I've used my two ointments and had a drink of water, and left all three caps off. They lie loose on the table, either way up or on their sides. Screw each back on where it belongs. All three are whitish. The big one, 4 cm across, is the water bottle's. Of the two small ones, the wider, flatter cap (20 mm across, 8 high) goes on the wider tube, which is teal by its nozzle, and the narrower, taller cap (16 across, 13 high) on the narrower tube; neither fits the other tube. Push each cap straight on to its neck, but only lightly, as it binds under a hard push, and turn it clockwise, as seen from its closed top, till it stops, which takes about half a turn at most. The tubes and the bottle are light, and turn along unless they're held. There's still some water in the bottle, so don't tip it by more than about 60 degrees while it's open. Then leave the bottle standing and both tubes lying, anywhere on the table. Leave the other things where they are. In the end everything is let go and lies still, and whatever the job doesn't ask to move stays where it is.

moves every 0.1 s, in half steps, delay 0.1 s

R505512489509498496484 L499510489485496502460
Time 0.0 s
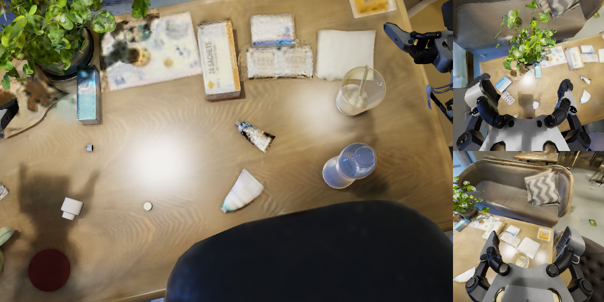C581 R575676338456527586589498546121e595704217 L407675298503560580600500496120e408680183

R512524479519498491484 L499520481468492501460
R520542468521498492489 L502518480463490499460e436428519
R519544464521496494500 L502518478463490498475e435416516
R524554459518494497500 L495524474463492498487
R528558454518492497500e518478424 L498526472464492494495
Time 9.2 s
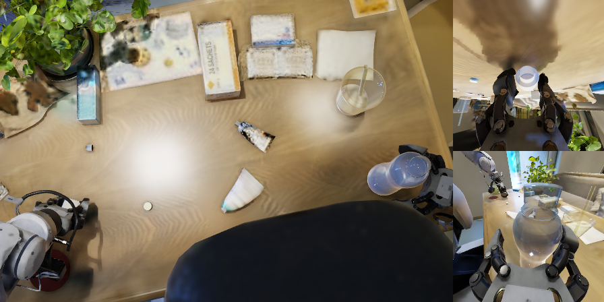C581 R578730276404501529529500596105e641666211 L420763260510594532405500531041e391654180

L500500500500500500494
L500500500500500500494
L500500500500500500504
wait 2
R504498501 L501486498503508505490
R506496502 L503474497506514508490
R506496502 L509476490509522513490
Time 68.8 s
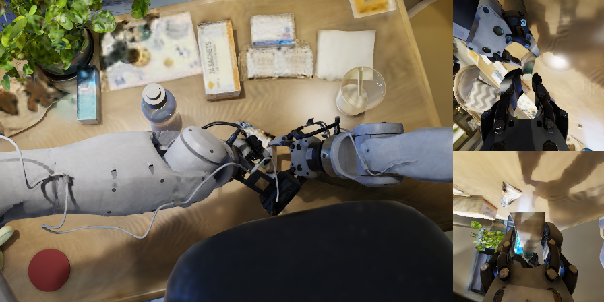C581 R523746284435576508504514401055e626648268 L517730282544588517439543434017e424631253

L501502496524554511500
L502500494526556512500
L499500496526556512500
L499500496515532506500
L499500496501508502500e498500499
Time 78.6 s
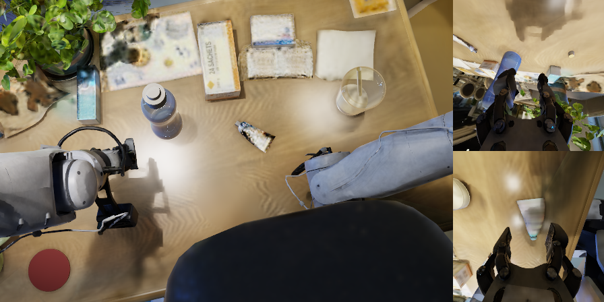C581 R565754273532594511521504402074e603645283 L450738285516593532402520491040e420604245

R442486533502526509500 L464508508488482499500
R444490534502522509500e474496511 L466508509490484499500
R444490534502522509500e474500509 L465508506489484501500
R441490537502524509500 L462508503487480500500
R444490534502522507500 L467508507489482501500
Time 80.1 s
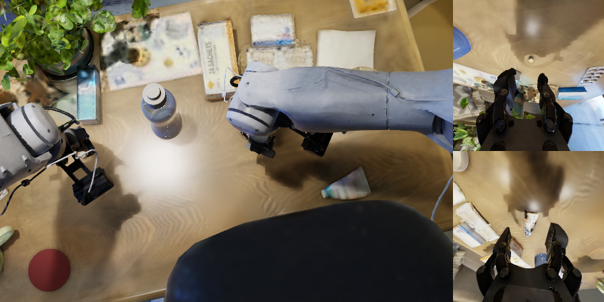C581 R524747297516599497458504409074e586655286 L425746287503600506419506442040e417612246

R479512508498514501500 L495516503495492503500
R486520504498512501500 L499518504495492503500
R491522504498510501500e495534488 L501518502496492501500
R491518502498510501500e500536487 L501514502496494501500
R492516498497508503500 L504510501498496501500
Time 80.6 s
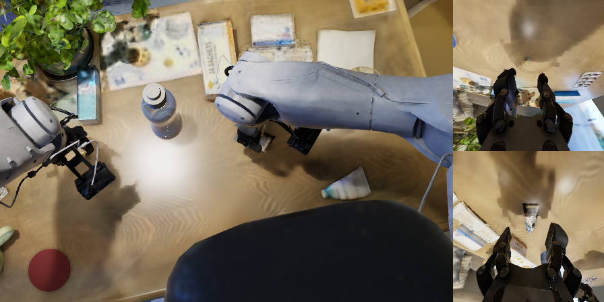C581 R520751299514599494449502414074e582660284 L423750287501600502424502435040e418616248

R494514498498506501500 L503510503498496501500
R496512501499506502500 L501510502
R494512500499506502500 L501508502498496499500
R496512501498506501500 L501508502498496499500
R496508501e498518491 L503506503
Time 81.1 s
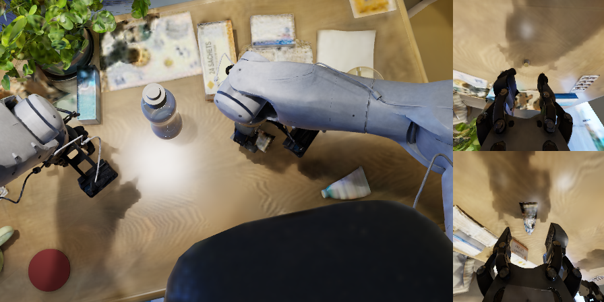C581 R518754299512599492444500417074e581664283 L423752287500600499427500432040e418619249

R498504499e500516492 L504504501
R497502495
hold
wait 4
R504518499 L501518502
R507532498500498500500 L501532502499498502500
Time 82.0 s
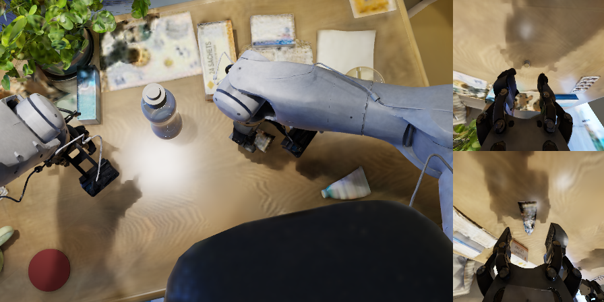C581 R518755299512599491443499418074e581666282 L424754288501600499427500432040e419620249

R507536496501496498500 L502534499
R506530495 L502528499
R503524497500496500500 L502522501
R502516499 L502516501
R502514499 L502512501
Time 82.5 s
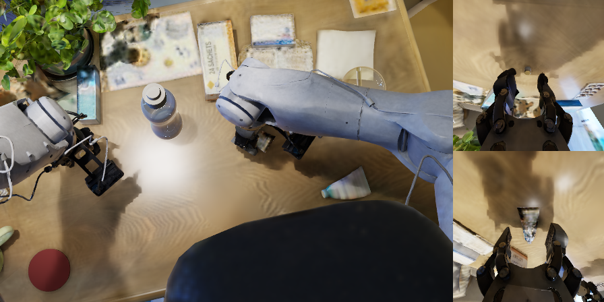C581 R519762299512599492445500416074e580669280 L424760288500600499427499431040e420626251

R501514498e500514492 L500512500
R503514497e500516492 L500512500
R502512494 L501512498
R501512498 L502512499
R500510500 L500510500
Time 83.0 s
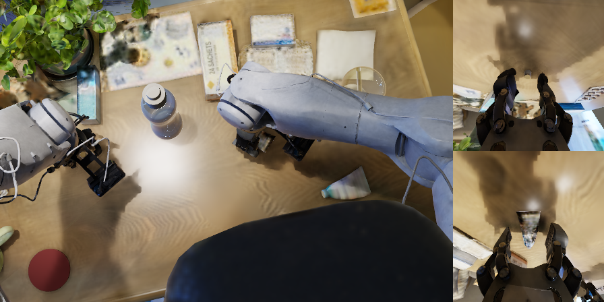C581 R519765299512599492445500416074e580671279 L424763288500600499427499431040e421629251

R500504500 L500504500
hold
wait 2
R500502500502500501494 L502500501500500500494
R500500500500500500494 L502500501500500500494
R501500498500500500489 L500500500500500500489
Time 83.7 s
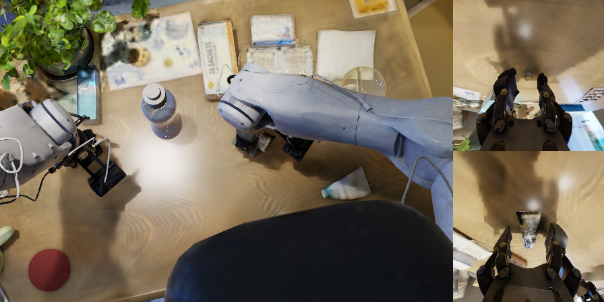C581 R519766299512599492445500416071e580672279 L424764288500600499427499431037e421630251

R502500501500500500489 L500500500500500500489
R502500501500500500489 L500500500500500500489
R502500501500500500489 L500500500500500500489
R500500500500500500489 L500500500500500500489
R498500499500500500489 L500500500500500500489
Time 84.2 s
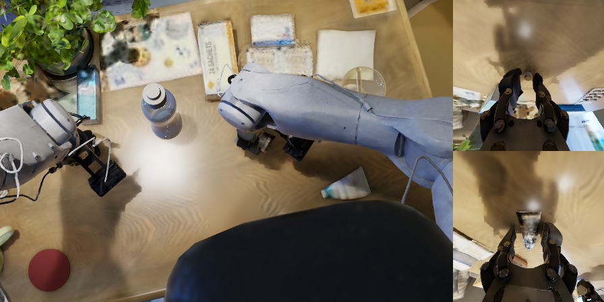C581 R519766299512599492445500416052e580672279 L424764288500600499427499431019e421630251

R498502499500500500489 L500500500500500500491
R499502498500500500489 L500500500500500500492
R499502498500500500489 L500500500500500500495
R499502496500500500489 L500500500500500500495
R499502496500500500489 L500500500500500500504
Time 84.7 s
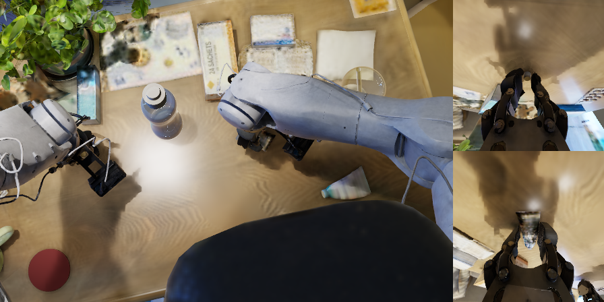C581 R519765299512599492445500416037e580672279 L424764288500600499427499431014e421630251

R501502498498500499494
R501502498498500499494
R501502498500500500494
R501502498500500500504
hold
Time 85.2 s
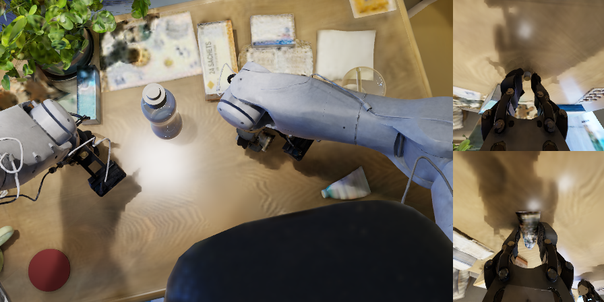C581 R519765299512599492445500416036e580672279 L424764288500600499427499431014e421629251

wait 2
R501488498500500500490 L502472499501496498490
R501476498 L505444497499490496490
R501468502504498507490 L526440495500484492490
R502466509507496512490 L550452487499482489490
R504468507508496515490 L562458481497480489490
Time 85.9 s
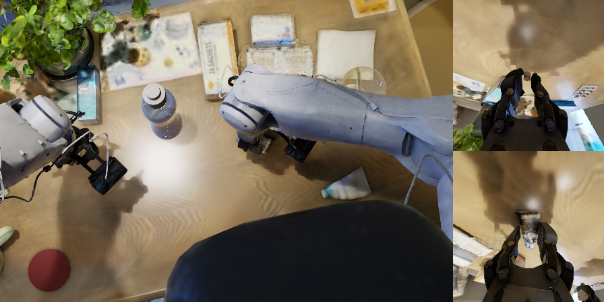C581 R519762297510599493447499415036e583671279 L428755286504600499434501425014e418622249

R502476509505498510490 L538472490498488493490
R505480504506498508490 L543482490500490494490
R506476502509496513490 L556486481498482491490e483498487
R511474499508494515490 L571484477497480489490e481500486
R510480503505496510490 L550488485498488491490
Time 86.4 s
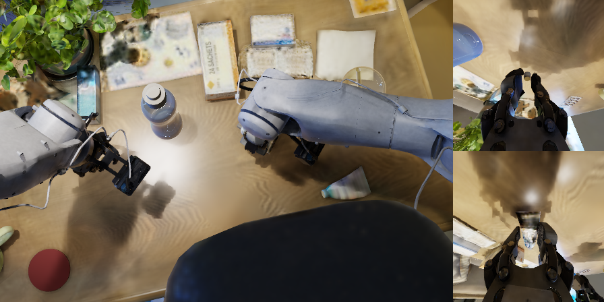C581 R521757297499600498450498413036e593669278 L441749282511599498446505416014e415618246

R509484498506498508490 L551490484496488491490
R511482497509496511490 L558486481496482491490
R515480492509496513490 L569484478497482489490
R512486495505498510490 L548488485498488493490
R511486497505496510490 L548488485498488493490
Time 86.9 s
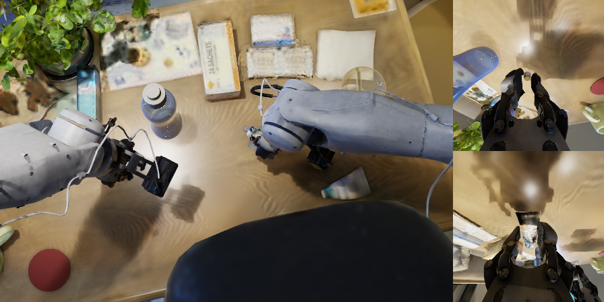C581 R523754294490599503454498411036e603667276 L456746278520598498459506409014e414618245

R514484496509496513490 L559486482496482491490e490510493
R519484493509496513490 L571484477495482488490e490514493
R514488496506498508490 L549490483496488491490
R512490495506496508490 L548490485496488493490
R514488494509496511490 L559486484496482493490
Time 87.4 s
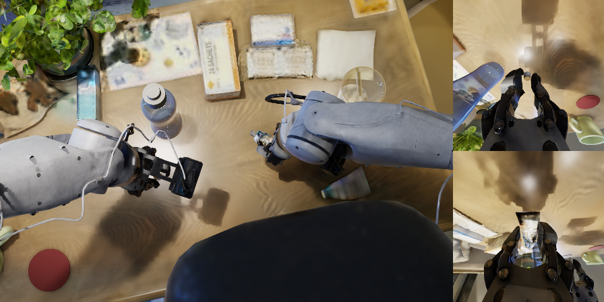C581 R526752292481598507457498410036e612665271 L469743274527596498473506404014e413619244

R522488490509496511490e547496468 L574482482495482490490
R515492492506496508490e532500476 L550488485496488493490
R512490493505498510490 L548484493496488493490e498512499
R514488494509496511490 L558478494495484490490e499514502
R519488491509496511490 L571472498495482488490
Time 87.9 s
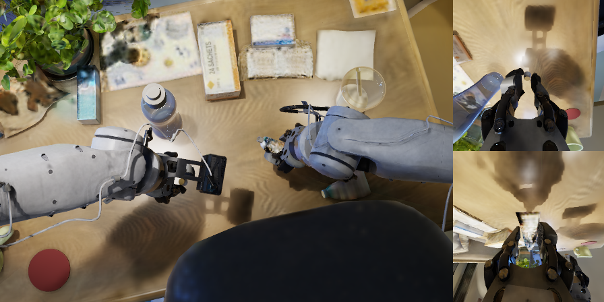C581 R529750289471595512461500408036e621664265 L483739271534594498488503401014e414621245

R514492494506498508490 L547484497496488493490
R516492494506498508490 L548480501495488494490
R517490492509496511490 L557474506494482492490
R522490488509496511490 L571468508495482490490e510516509
R515492492507496506490 L546480505495488494490e505518506
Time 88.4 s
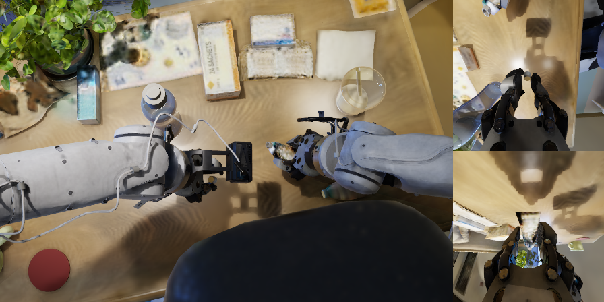C581 R533748286461591517464503407036e629661259 L498732272541591500504498400014e416622248

R515492492507496506490 L549478504494488492490
R515490492509496511490 L558474509492484491490
R522492488509496511490 L568468511493482490490
R517494492507498506490 L545478509496488493490
R516492494507498506490 L545480509495488494490
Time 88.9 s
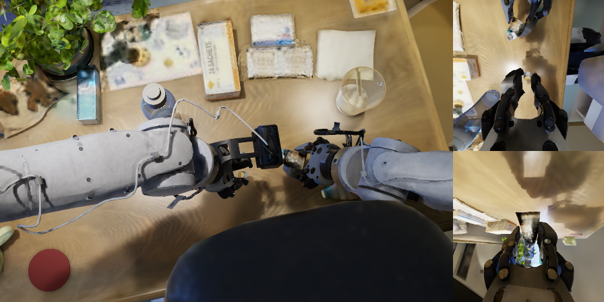C581 R536747283453586521468506406036e635656252 L511726274547588500517491402014e419625250

R515488492510496509490 L557476511492484493490
R522490488509496511490 L570468510492482491490e519528512
R515494492506498508490 L546480507495488494490e508526507
R516494494507500506490 L545490503494490492490
R512490493510498509490 L544496507492488493490
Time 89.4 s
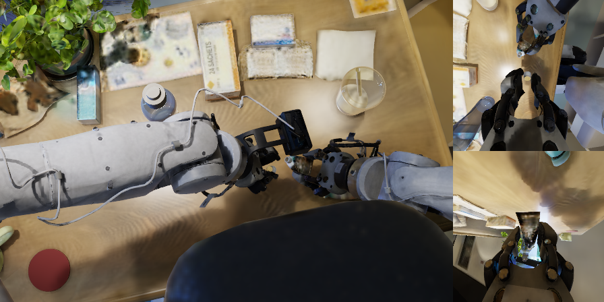C581 R539745280446580525470509405036e640652247 L524720276552585501529484406014e424629253

R517494492508498507490 L546496507493488494490
R516494494507498504490 L538498507495490494490
R511494497505498504490 L529498502497494497490
R511494497505498506490 L520504504497494497490
R511494497507498506490 L514510502497496497490
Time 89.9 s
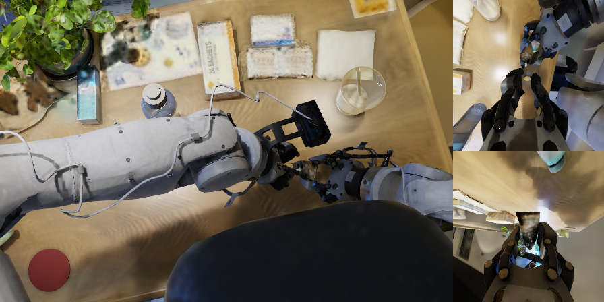C581 R542744278440575528471512405036e642649243 L533720277555583502536478409014e428633255

R513496498507500504490 L510514501
R511496499505500504490 L510512501499496498490
R509494498505498504490 L508512500e502520499
R511494499505498504490 L506512500496496499490
R511496499505500504490 L508510500
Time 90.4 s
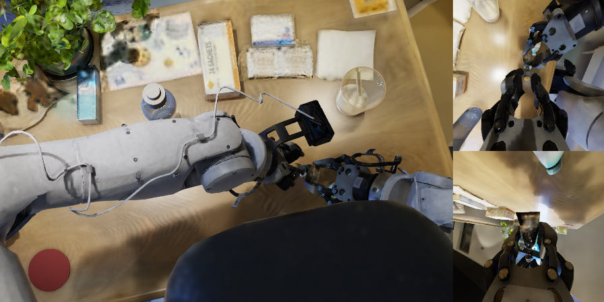C581 R544742276436571530472515405036e644647240 L535723277557582502538476411014e430636255

R508498502 L506506502
R505500504 L504502501
R504498507
R504498507
R502498507
R502498507
R502498507
R502498507
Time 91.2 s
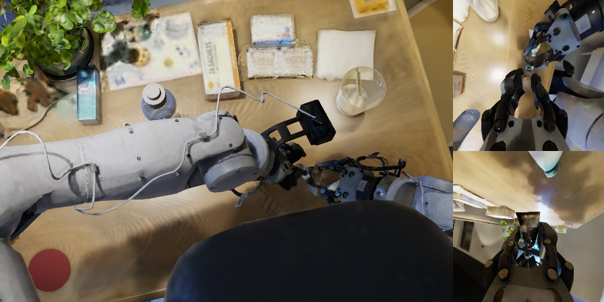C581 R545742276435570531472516405036e644646239 L536723277557582502539475411014e431638256

R501498504
hold
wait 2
L502508499501498498506
L506514495
L507520492
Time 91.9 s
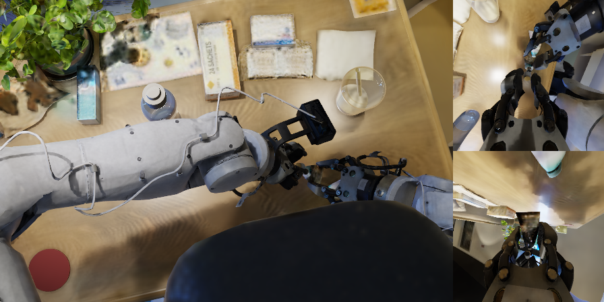C581 R545742276436570531472516405036e644645239 L537724278558582502539475412014e431639256

L507520492498502499500
L504514495
L502510499
L504510499
L505512497
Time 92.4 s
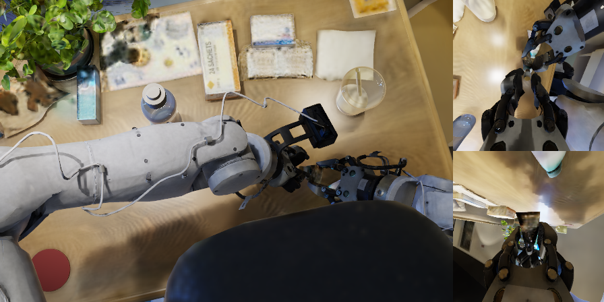C581 R545742276436570531472517405036e644645239 L539727277558581502539474412014e432641256

L505512497
L506512500
L506512500
L502506499
hold
